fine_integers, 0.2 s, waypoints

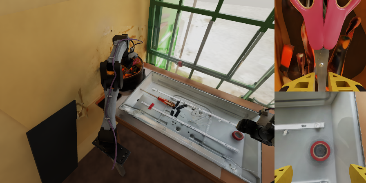R 399 -312 142, 58 -3 -81, -4 -100 1, 66. L 466 461 153, 27 6 -96, -10 -99 -9, 12. Camera -119 4 722, 56 36 -75, 54 -84 0
39916,-31153,14181,29696,-460,9516,6585,46597,46073,15268,-30356,1748,-4106,1191

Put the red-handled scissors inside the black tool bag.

39927,-31110,14145,29674,-553,9461,6648,46425,46490,11817,-30825,1518,-2984,0
